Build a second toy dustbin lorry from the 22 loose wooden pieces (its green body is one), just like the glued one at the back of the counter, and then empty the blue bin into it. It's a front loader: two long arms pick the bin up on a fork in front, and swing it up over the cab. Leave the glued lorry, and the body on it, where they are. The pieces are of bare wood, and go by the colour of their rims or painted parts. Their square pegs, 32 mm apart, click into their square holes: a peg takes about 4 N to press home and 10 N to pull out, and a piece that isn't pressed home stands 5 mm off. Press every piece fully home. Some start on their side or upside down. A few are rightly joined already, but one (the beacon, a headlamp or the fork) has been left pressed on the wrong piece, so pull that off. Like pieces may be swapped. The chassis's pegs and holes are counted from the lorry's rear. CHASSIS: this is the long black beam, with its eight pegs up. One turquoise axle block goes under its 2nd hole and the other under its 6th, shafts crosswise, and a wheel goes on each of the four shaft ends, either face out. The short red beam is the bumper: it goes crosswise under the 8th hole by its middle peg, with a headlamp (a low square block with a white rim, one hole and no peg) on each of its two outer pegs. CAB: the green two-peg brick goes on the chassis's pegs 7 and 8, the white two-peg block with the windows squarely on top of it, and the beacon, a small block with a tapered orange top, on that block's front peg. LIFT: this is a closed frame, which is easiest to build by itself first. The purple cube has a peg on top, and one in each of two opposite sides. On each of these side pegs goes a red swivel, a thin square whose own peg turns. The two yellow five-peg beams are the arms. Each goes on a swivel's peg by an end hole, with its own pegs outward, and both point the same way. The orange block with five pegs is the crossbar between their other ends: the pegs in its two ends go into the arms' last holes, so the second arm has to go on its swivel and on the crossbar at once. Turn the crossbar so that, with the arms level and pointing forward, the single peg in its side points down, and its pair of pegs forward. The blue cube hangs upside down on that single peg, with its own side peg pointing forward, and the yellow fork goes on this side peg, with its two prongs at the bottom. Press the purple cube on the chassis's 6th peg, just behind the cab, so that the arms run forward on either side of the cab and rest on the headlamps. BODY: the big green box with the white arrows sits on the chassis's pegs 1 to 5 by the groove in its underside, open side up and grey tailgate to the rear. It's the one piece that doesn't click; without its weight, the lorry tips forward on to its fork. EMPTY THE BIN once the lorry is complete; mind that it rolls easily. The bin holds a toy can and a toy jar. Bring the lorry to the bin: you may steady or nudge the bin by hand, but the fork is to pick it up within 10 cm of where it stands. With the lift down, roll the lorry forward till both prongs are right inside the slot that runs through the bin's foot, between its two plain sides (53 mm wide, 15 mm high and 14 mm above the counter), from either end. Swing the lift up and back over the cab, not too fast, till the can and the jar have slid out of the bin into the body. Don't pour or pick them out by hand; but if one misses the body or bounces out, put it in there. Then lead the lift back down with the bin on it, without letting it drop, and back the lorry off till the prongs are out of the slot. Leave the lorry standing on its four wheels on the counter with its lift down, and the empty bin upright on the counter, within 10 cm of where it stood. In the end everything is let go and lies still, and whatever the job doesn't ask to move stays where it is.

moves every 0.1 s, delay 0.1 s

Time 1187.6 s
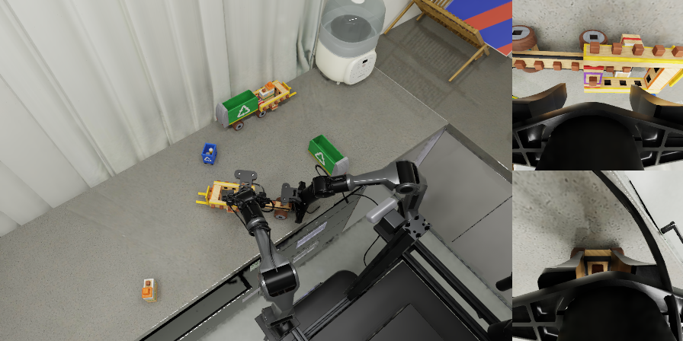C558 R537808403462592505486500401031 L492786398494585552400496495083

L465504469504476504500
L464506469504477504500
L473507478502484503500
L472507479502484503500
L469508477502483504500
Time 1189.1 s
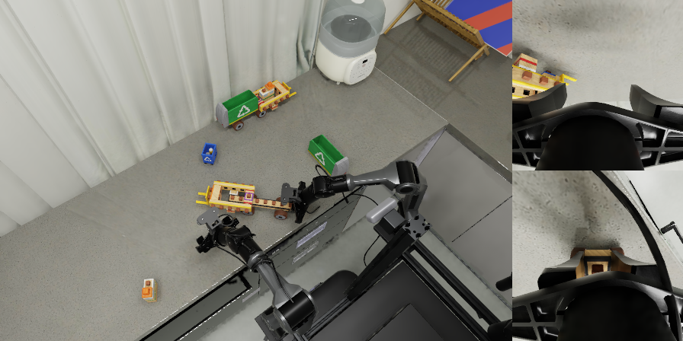C558 R537808403462592505486499401031 L460787365448575541432492428083

L470511477501486504500
L468511475501485504500
L471511478500487504500
L470511477499486504500
L468513474499485504500
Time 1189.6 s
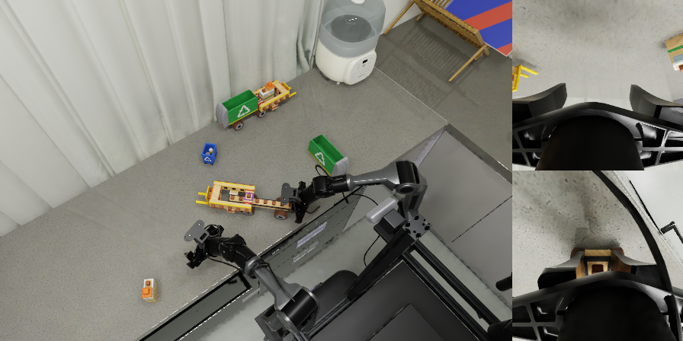C558 R537808403462592505486499401031 L450788355437571533448494415083

L472514478499488503500
L471516477499487502500
L469517474499485502500
L474516479498488502500
L474515478498486502500
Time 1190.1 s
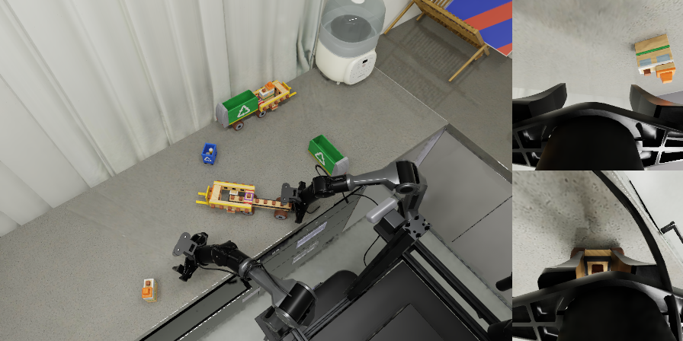C558 R537808403462592505486499401031 L439789344427566519472497404083

L473515477498486502500
L476514478498488501500
L478512480498488502500
L480510483497490502500
L481508484497490502500
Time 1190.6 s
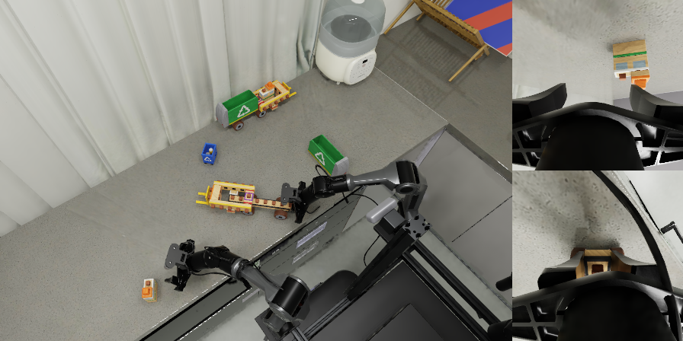C558 R537808403462592505486499401031 L432792338424564508490500401083

L483508485496491501500
L486508486495493501500
L488508485495492501500
L489507484494491501500
L489507484494490501500
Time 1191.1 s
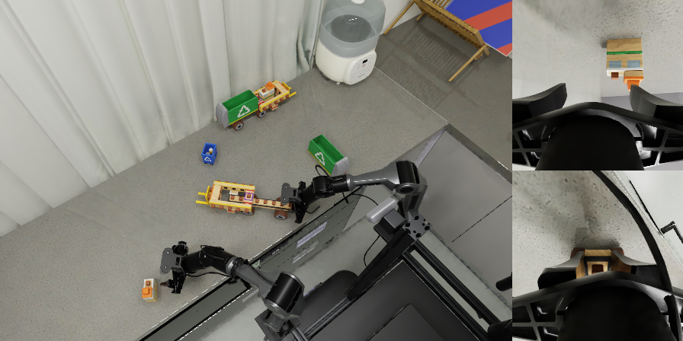C558 R537808403462592505486499401031 L428793336422562503500505400083

L490507483494489501500
L491506484494490501500
L493505487493493500500
L494504489492496500500
L496504490491499500500
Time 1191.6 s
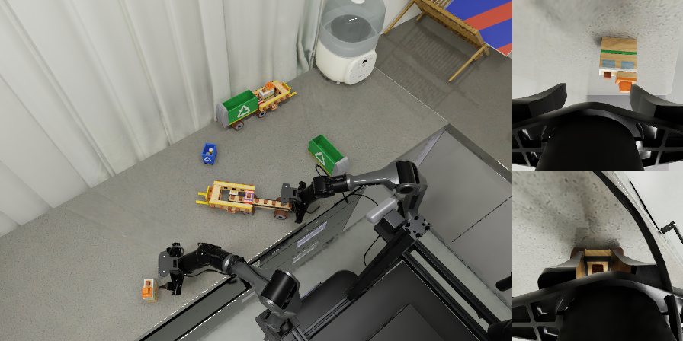C558 R537808403462592505486499401031 L426793334421561496511508401083

L497505491491499500500
L497505491491499500500
L497505491491499500500
L497504492493499500500
L499502494496500500500
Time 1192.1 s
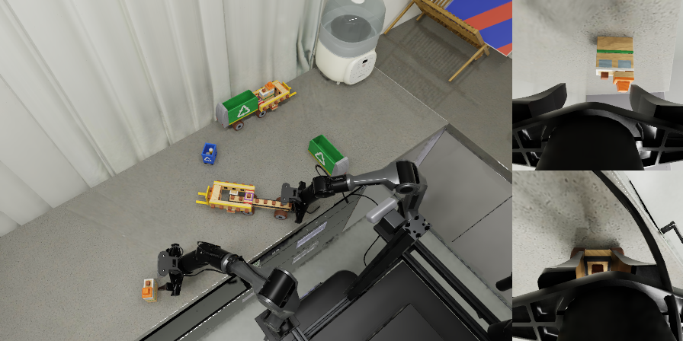C558 R537808403462592505486499401031 L425794332421561492511502401083

L500501497
L500501497
L500501497
L500501498
L501502498
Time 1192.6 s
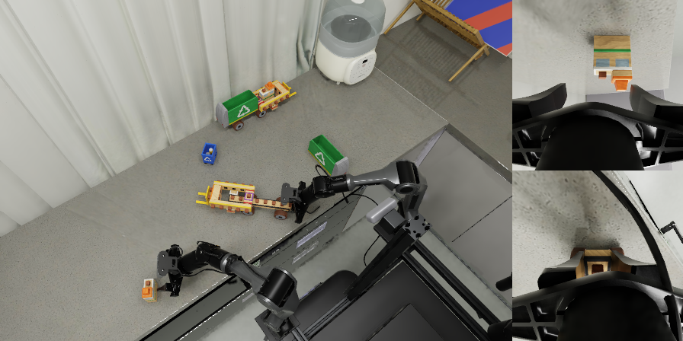C558 R537808403462592505486499401031 L425794331421561491511501401083

L501501499
L501501499
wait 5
L489501490
L479503480
L480502484
L480507494
L481510502500503501500
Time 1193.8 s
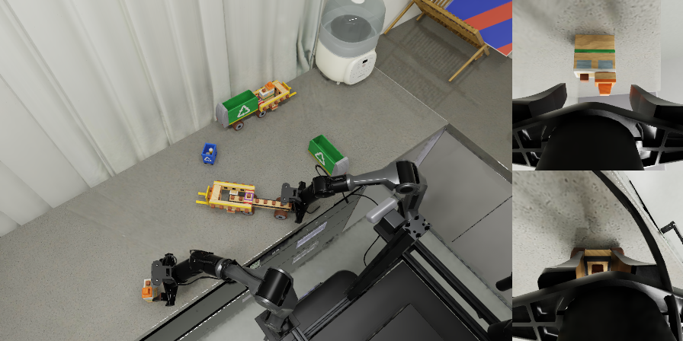C558 R537808403462592505486499401031 L421797324423562488515499401083

L481511503501503502500
L484510504502502502500
L486507505502501502500
L489506505502501502500
L490503504502501502500
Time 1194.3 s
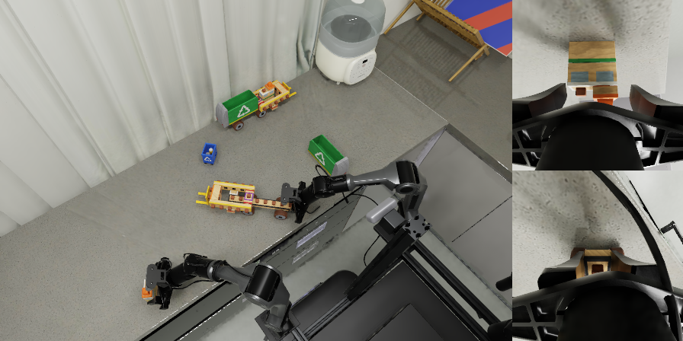C558 R537808403462592505486499401031 L416804323423562489512498401083

L492500504503501502500
L493500503
L493500503
L493501503
L493501503
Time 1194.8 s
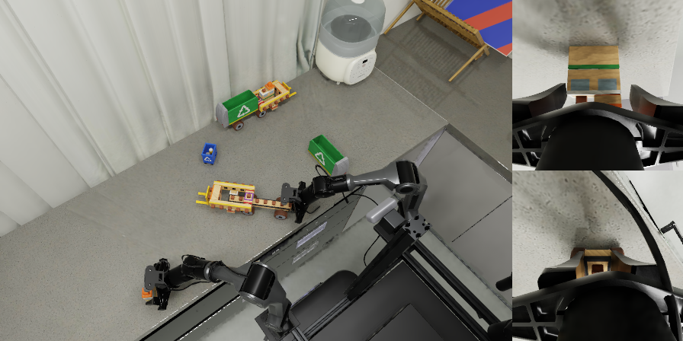C558 R537808403462592505486499401031 L414807324422562490511499401083

L494498502
L496496502
L497494502
L497494502
L497494502
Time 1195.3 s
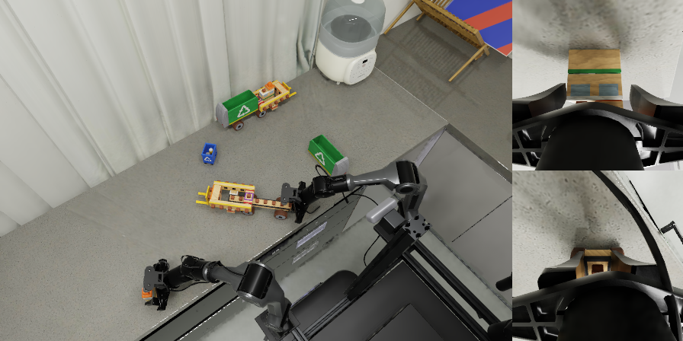C558 R537808403462592505486499401031 L413808324422562491511499401083

L497494502
L497494502
L498495501
L499497501
hold
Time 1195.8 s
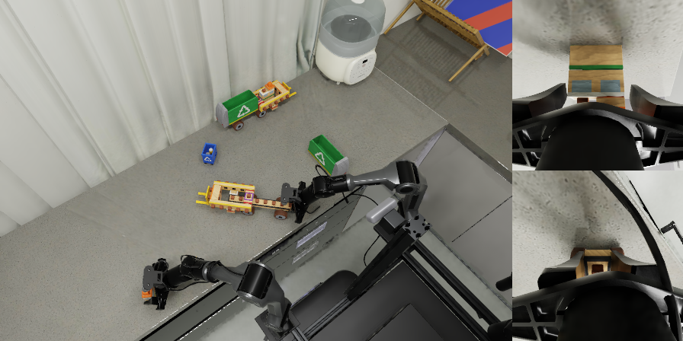C558 R537808403462592505486499401031 L412806324422561491511500401083

hold
L500499500500499500460
L500499500500499500460
L500499500500500500460
L501500500499500500460
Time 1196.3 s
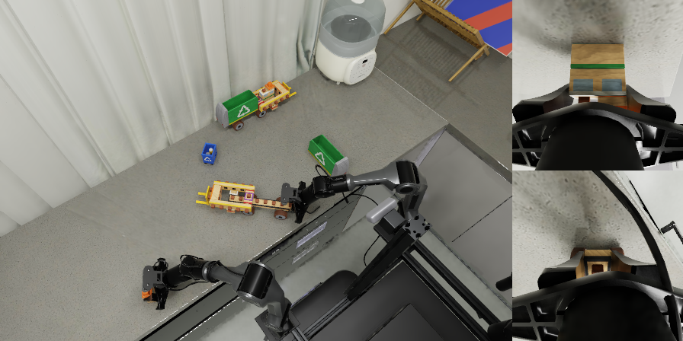C558 R537808403462592505486499401031 L412806324422561491512501401063

L501500500499500500460
L501500500499500500460
L500500499
hold
hold
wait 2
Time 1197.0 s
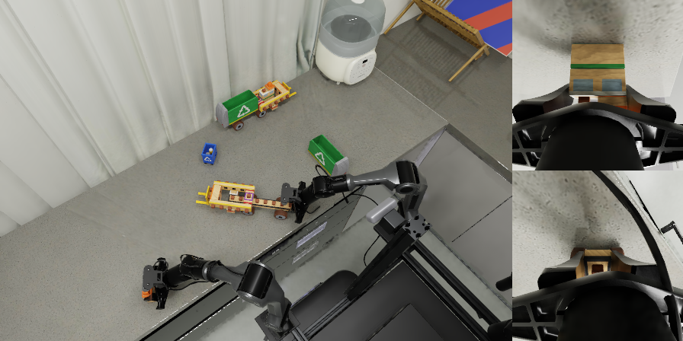C558 R537808403462592505486499401031 L412806324422561491512500401063

hold
hold
L500487500
L500475500
L501465502501503501490
L502460505503506502490
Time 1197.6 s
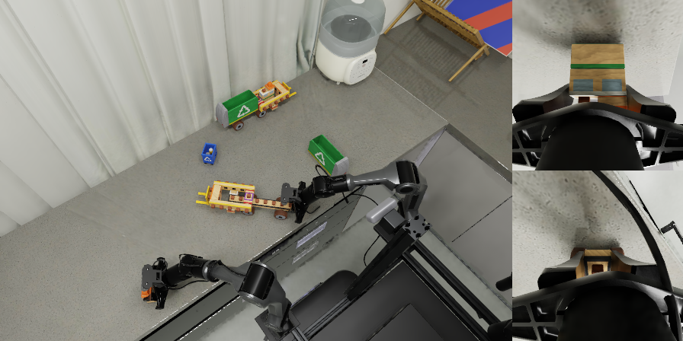C558 R537808403462592505486499401031 L412801324422562490512499401063

L504462508504509501490
L504464511504511501490
L505466516504513502490
L506466520505514503490
L507466525506516504490
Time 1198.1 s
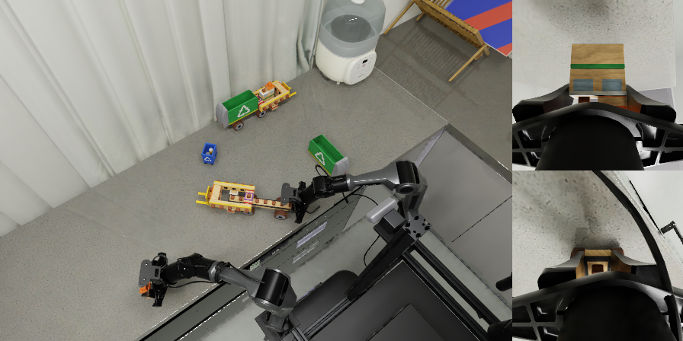C558 R537808403462592505486499401031 L416788325423564500501501400063

L508464528507517505490
L510463531508518505490
L511462534509519506490
L513462537509519507490
L513462539510519508490
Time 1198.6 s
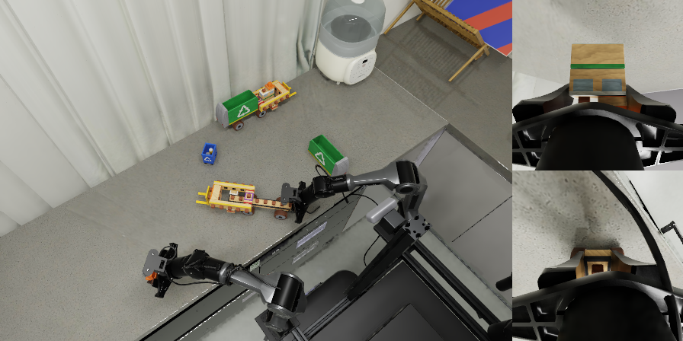C558 R537808403462592505486499401031 L426778336429567522476507403063

L507467534509515508490
L508468536510515509490
L510468538511516508490
L508469536511514508490
L509469537511514508490
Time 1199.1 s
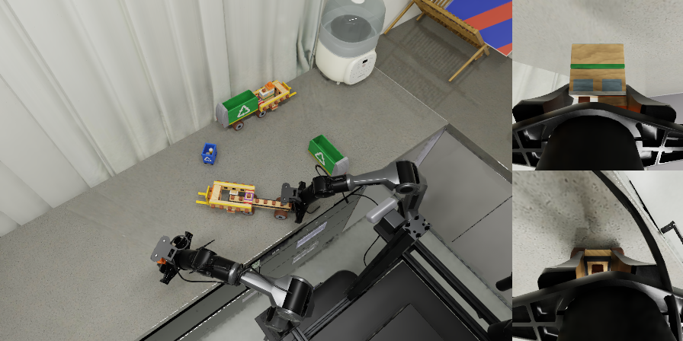C558 R537808403462592505486499401031 L434773346437566540456512411063

L511470539512514508490
L509472536512512508490
L510473537513513507490
L511474539513513506490
L509476536513511506490
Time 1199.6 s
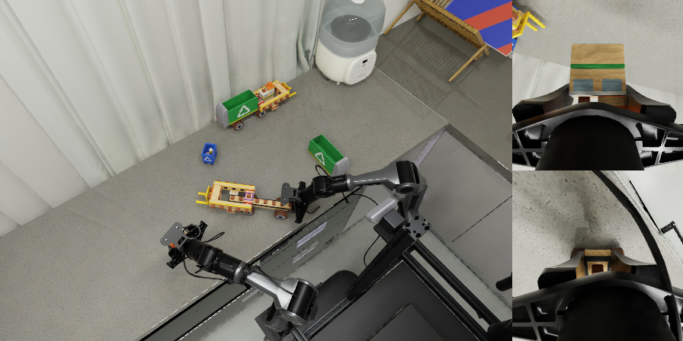C558 R537808403462592505486499401031 L444768359448563558436517425063

L510477537513511505490
L511478538513512504490
L509480536513510504490
L511481537514510503490
L512484540514511502490
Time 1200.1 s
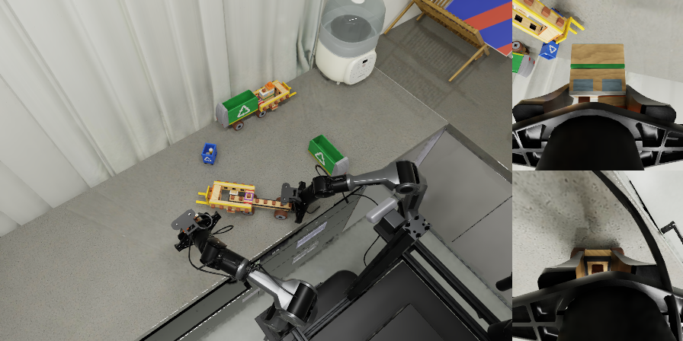C558 R537808403462592505486499401031 L454765371462558572421520443063

L509487536513509501490
L510491537512510499490
L512493539512511498490
L509493535512509498490
L510493537513510498490
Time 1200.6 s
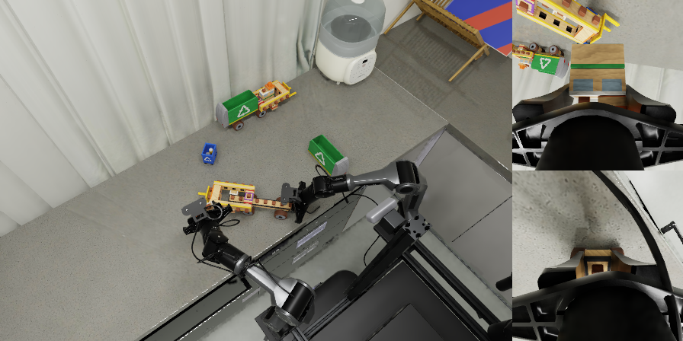C558 R537808403462592505486499401031 L464764383481553583409523464063

L512494539513511498490
L510496535512509497490
L511499535512510496490
L513502537512511496490
L510501532511509495490
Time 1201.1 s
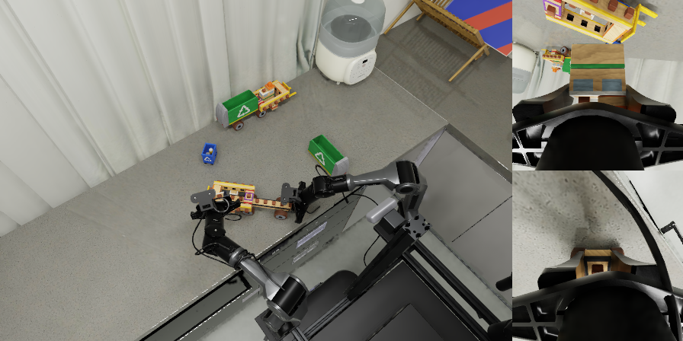C558 R537808403462592505486499401031 L472767395500547588404524488063

L510505530511509495490
L509507528510509494490
L510508527510509494490
L506504521509504493490
L503503516508502493490
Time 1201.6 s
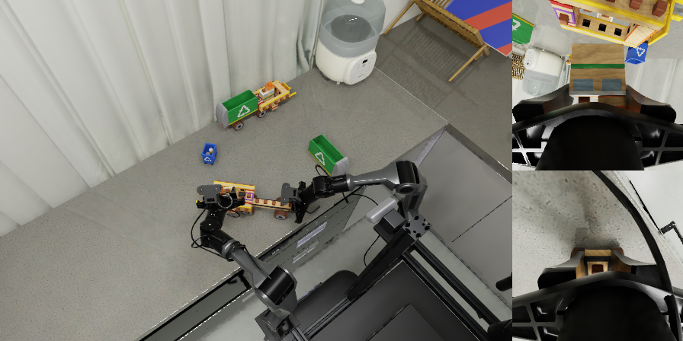C558 R537808403462592505486499401031 L477773403517543589403523507063

L501504513508501493490
L501505512508502492490
L500504511507501492490
L499502510507500492490
L498500509507499492490
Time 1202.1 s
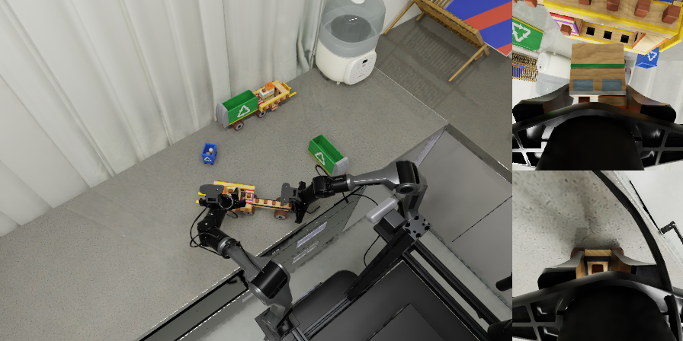C558 R537808403462592505486499401031 L479777405524541588404523515063

L498499509507499492490
L498499509507499492490
L498498508507498492490
L498495507506497491490
L498492507506496491490
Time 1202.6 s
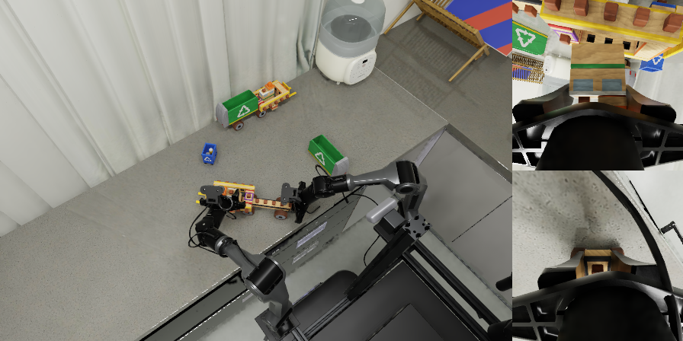C558 R537808403462592505486499401031 L480781406528540587405523520063

L497491506506495491490
L497490506506495491490
L497490506506495492490
L497490506506496492490
L497491506505496493490
L497492505504497494490
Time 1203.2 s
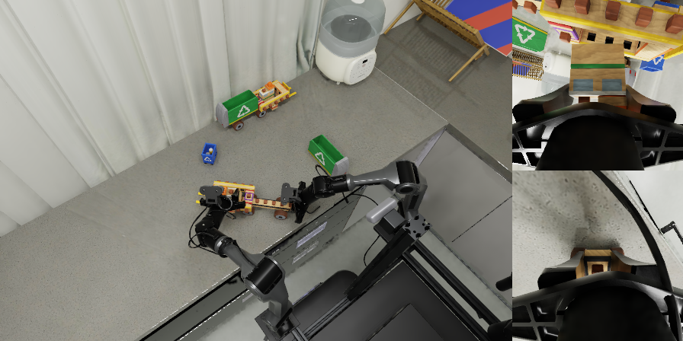C558 R537808403462592505486499401031 L479780407527537589405526518063

L499493504504498496490
L500495502502499497490
L500497501
hold
hold
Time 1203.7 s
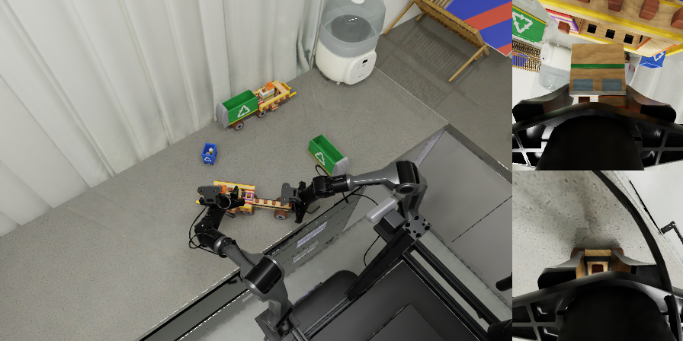C558 R537808403462592505486499401031 L479779408527534590406529517063

hold
hold
L500507500
L500513501
L500516500
